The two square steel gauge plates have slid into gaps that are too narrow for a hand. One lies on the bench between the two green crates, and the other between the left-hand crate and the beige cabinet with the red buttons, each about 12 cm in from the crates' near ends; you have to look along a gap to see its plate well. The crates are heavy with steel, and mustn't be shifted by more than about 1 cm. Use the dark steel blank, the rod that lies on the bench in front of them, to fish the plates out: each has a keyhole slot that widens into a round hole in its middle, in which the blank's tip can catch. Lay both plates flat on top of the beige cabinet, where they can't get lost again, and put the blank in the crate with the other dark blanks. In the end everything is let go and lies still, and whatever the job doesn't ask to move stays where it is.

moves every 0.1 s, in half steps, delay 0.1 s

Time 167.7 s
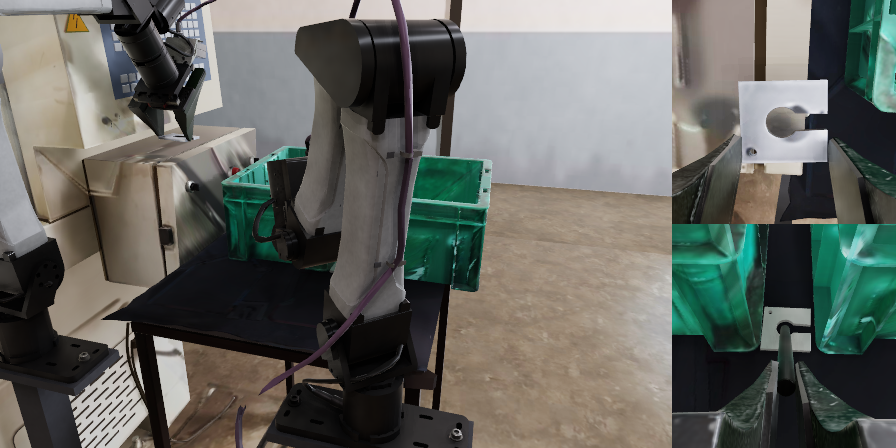C521 R500579441527521594596500473009 L428544477511580559596506474053

R502514473489504496491 L520498606517504493490
R500514472487506496491 L520506606517504493490
R500516476489506496491 L520500596517504493490
R500516474489506496491 L519492574518504495490
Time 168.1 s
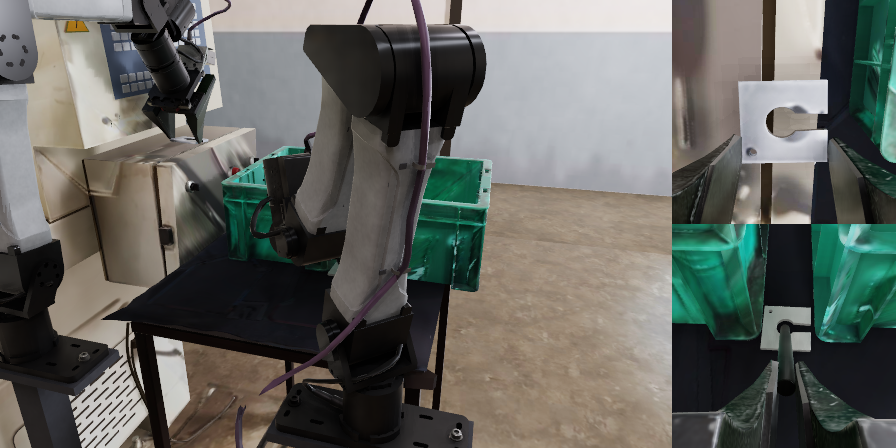C521 R500578438526523594596500473009 L429548488511581558596506474053

R502514473489506496491 L516478552519504495490
R499514468487504496491 L515470544521504493490
R501514465487504494491 L515470544521504493490
R501514465485506494491 L514470542519504493490
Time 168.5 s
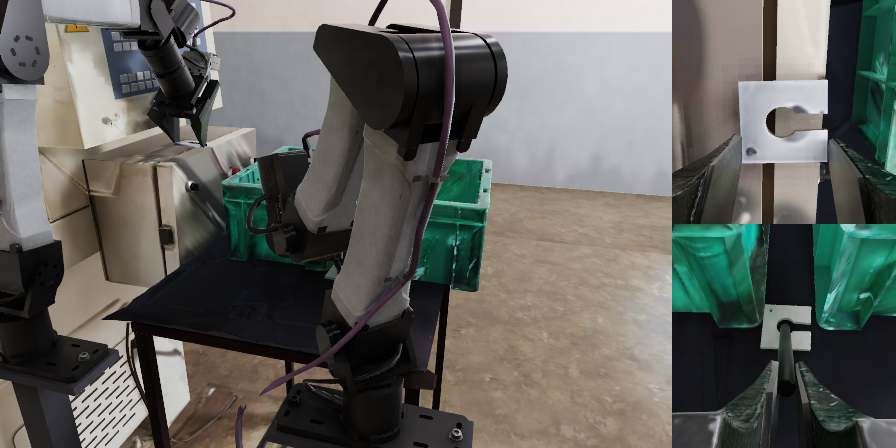C521 R498578435526525593596501473009 L430550491511581557596506474053

R503516465485506494491 L512472541519502493490
R503514467485506494491 L512474537518502495490
R503514467487506494491 L508482529514502496490
R501512467487506492491 L505490521508500497490
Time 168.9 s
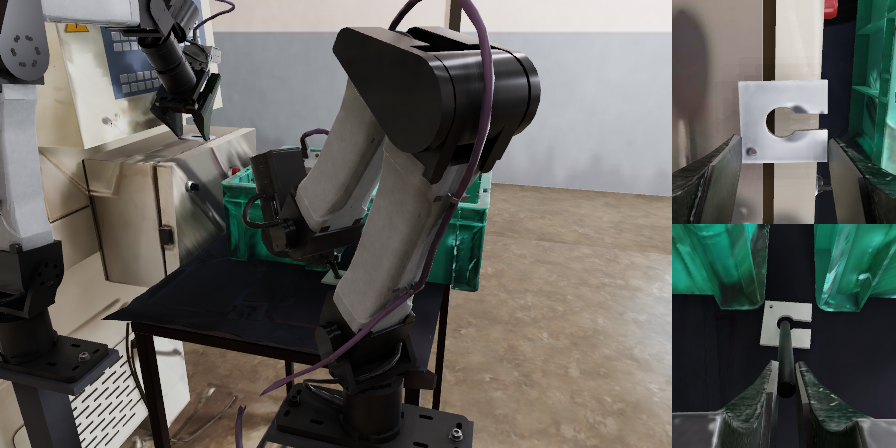C521 R497578431525529592596501473009 L431547494513578562596506473053

R501510467485506492491 L502496514
R501508467487506492491 L501502506
R501502469487506494491
R500498470489506494491
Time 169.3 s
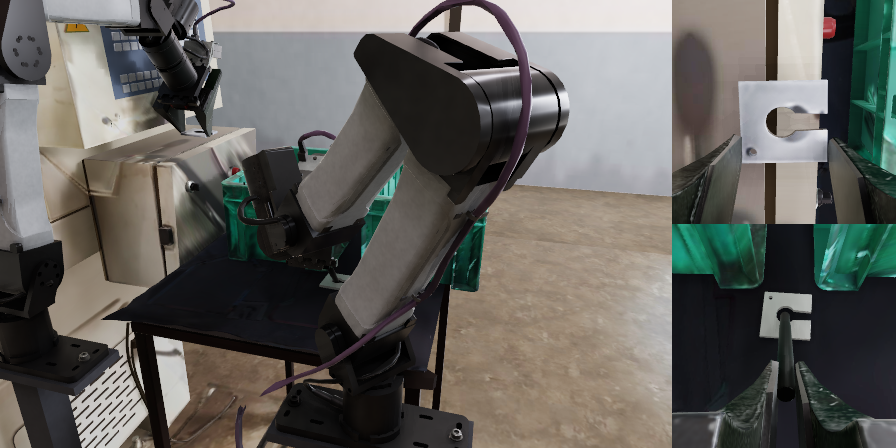C521 R497579427525532591596501473009 L432546496514576564596505473053

R498496470489506494491 L500504498
R498494470489506494491 L500504498
R498492470489506496491 L500504498
R498492472489506496491
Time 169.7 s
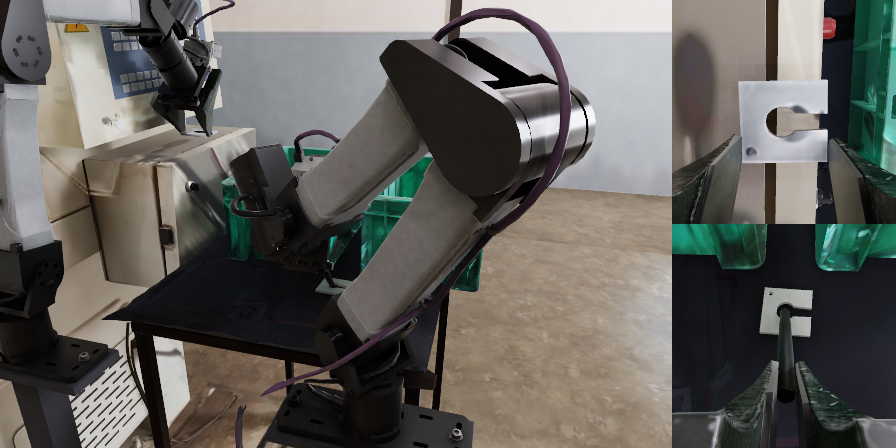C521 R495579423525536590596501473009 L432546496514575564596505473053

R498490472491506495491 L500504498
R501490478493506495491
R503490477493506495491
R503490479493506493491
